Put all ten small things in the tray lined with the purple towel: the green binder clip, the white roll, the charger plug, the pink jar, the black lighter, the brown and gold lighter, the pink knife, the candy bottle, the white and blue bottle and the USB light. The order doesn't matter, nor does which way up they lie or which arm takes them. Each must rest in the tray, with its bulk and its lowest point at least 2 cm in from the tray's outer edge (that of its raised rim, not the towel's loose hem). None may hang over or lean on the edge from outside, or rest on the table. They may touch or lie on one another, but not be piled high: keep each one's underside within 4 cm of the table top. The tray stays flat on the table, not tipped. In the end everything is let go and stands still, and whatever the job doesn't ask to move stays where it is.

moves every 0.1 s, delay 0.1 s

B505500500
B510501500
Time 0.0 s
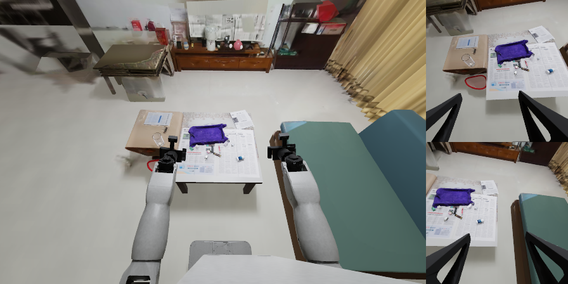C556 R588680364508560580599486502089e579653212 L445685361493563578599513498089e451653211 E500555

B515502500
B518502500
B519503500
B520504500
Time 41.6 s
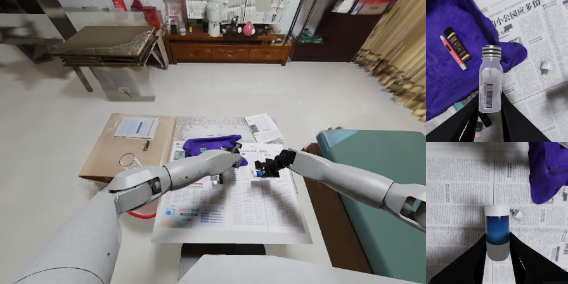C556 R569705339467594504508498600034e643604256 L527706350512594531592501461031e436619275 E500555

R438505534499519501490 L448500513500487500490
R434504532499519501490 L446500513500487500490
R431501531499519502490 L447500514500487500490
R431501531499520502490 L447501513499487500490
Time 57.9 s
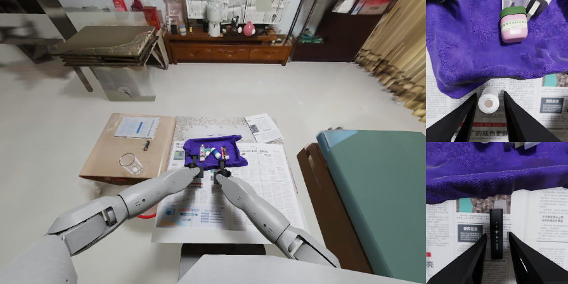C556 R515725332499594535600500502020e578647229 L476723339500594534600500500027e409623249 E500555

R502500501500500500481 L498501500500500501474
R506491503500500500481 L495492503500500500474
R509482504500500500481 L492482504500500500474
R510468512 L497471508
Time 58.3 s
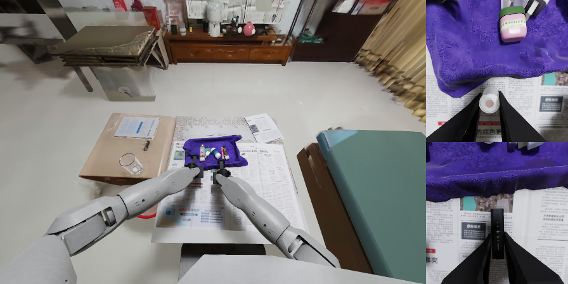C556 R514722332498594534600501504020e578647229 L475721338500594533600500500027e408622250 E500555

R512459519500499499490e501500504 L503462514500499500490
R512463536501497500490 L518465522501497499490
R511470549501495501490 L530473526501497499490
R514481560501494500490 L539485527500497499490
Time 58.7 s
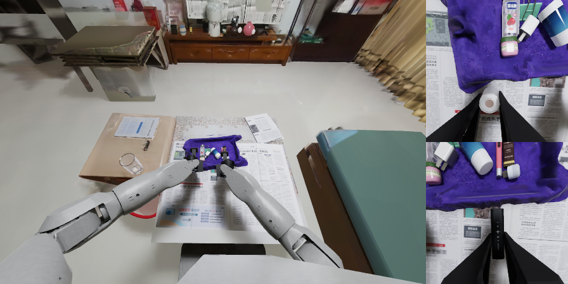C556 R518710342496595532600501508020e580645235 L478708346497594534600502504027e410621253 E500555

R518487565502495499490 L541492528500497498490
R525494567502495498490 L538498530500497499490
R527497567501495498490e516468563 L534500533500497499490
R524503561501495499490e513465561 L531510530500496499490
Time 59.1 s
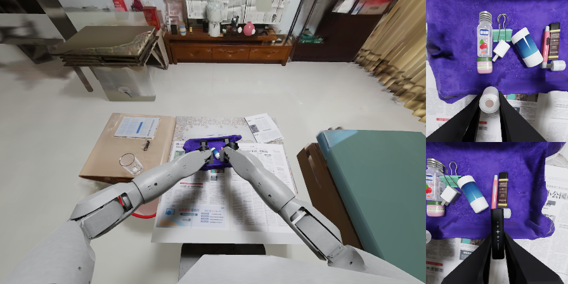C556 R524708363494594532599501516020e582637253 L491707356496594533600502509027e424624261 E500555

R523508560501495499490e506463559 L531519526500496499490
R522515549502496499490e499469548 L521525515
R518519538502498499490e493476536 L513526507
R515514524 L503521502
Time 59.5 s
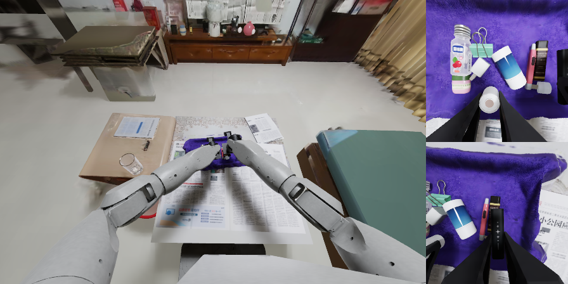C556 R529714378492594532597501522020e583629268 L501715363497594533599499512027e437626267 E500555

R507508512 L494515503
R498506502 L495508503
R498505501 L497505503
R501502503e503496505 L499502502
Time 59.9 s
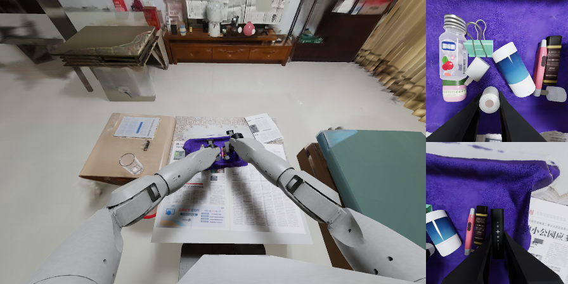C556 R531717380492594533598501522020e581626272 L498719364495594533599501513027e439626267 E500555

R503501502e504497505
R503497504
R506496507
R504497506
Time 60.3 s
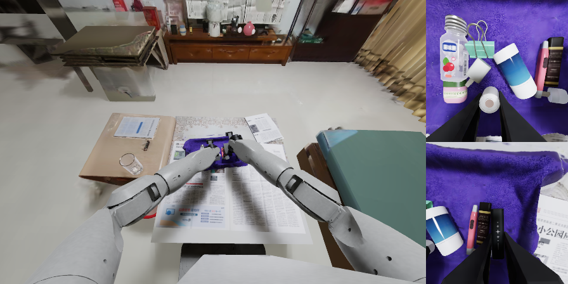C556 R530718379492594532598501522020e581626272 L498720364495594533599501513027e439626267 E500555

R503498504
R502498503
R502500502
hold
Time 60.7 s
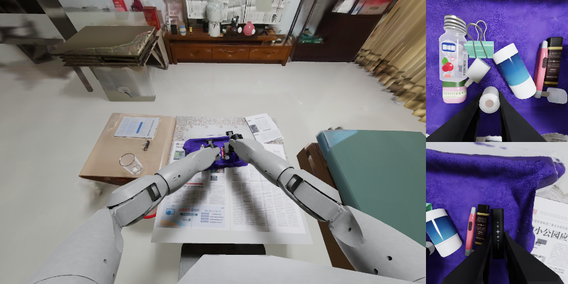C556 R531718380492594533598500522020e582625273 L498720364495594533599501513027e439626267 E500555

hold
hold
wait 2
R501500500500500500514 L499500500500500500514
R502500500500500500512 L497500501500500500512
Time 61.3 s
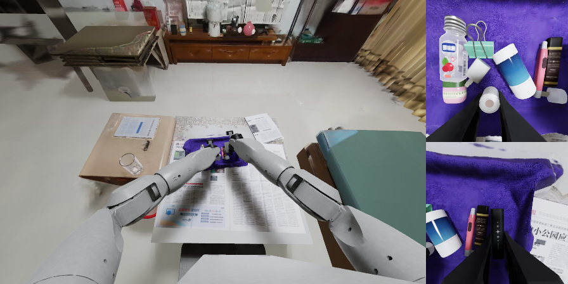C556 R531717380492594533598500522020e582625273 L498720364495594533599501513027e439626267 E500555

R506495501500500500511 L495494502500500500511
R508489501 L494488502
R510480498 L488473501501501500500
R512474494e531496498 L483461499501502500500
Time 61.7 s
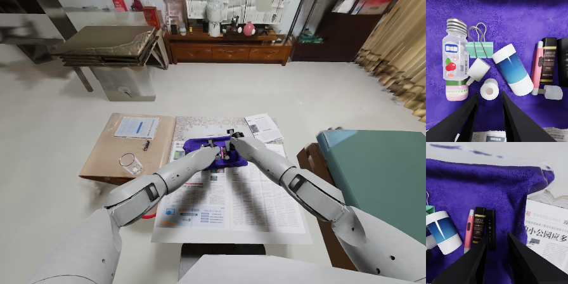C556 R533711382493594534598500522031e587625272 L498715364496594533599500511037e434625267 E500555

R513477487499498500500e539496496 L471462492501507500500
R518482483499495499500 L460470486500512501500
R523487481500496499500 L450483480500514501500
R523494475499496500500 L446492477500515502500
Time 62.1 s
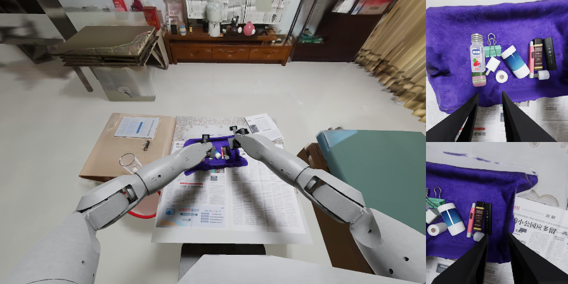C556 R537701377491593534597500526031e600623270 L488701360502594534600499497037e418619263 E500555

R526502472498496500500e543492489 L442498476500515502500
R528505473499496499500e544487492 L440500477500515501500
R533502478500496499500 L440500480500514501500e451470481
R534496485501497500500 L440498482501514502500
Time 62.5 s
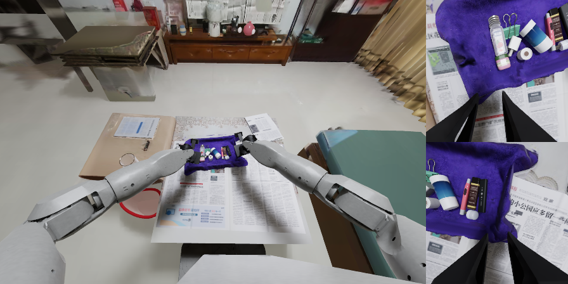C556 R546703365489594531595500532031e615620265 L469702350510594532597499475037e399610256 E500555

R529499483 L451497487501509502500
R524503481e530486493 L462497492501504502500
R517507481e524485498 L479499494
R513503488 L490500494
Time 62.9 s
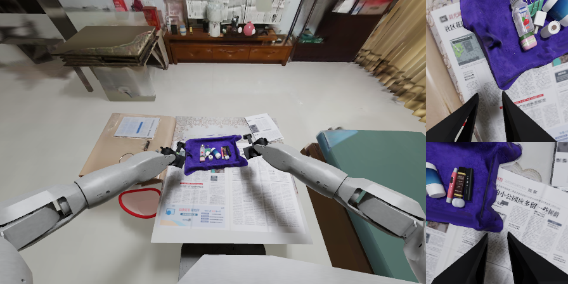C556 R556704357488595530594501534031e626616262 L453701346510594532594501466037e389602252 E500555

R509494501 L494500497
R504495502 L495501498e495493503
Re504493505 L497501499e496493503
R500502498e503494506 L498498502
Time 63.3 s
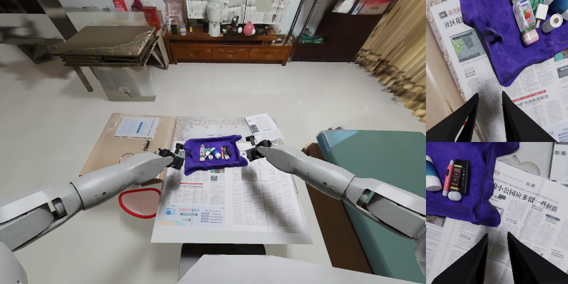C556 R558702358488594532594500533031e629614262 L452703343510595530594501465037e387601251 E500555

L500495506
R502498503 L500497503
R502499502
R501502498
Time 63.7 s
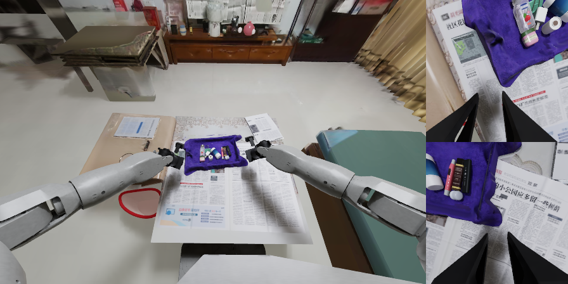C556 R558702358488594532594501533031e629613263 L452701345511594532594501466037e387600252 E500555

R500503498 L499502499
R499502499
R499501499
R500501500
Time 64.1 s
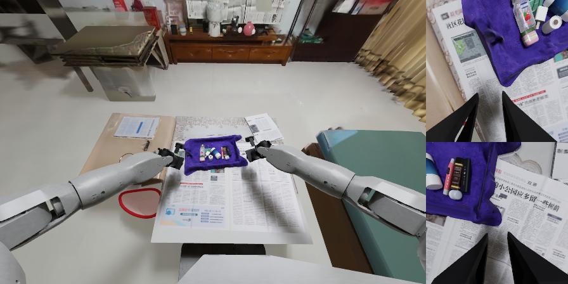C556 R558702358488594532594500534031e630612263 L452701345510594532594501466037e387600252 E500555

hold
hold
hold
hold
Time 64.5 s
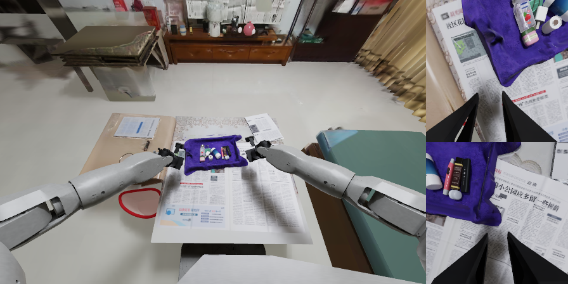C556 R558702358488594532594500534031e630612263 L452701345510594532594501466037e387600252 E500555

hold
hold
hold
hold
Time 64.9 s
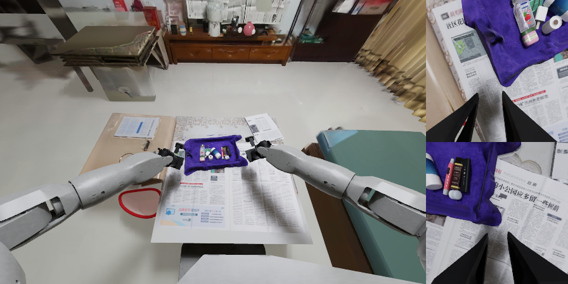C556 R558702358488594532594500534031e630612263 L452701345510594532594501466037e387600252 E500555

hold
hold
hold
hold
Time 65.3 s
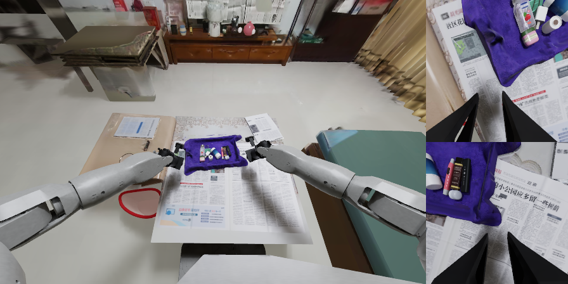C556 R558702358488594532594500534031e630612263 L452701345510594532594501466037e387600252 E500555

done
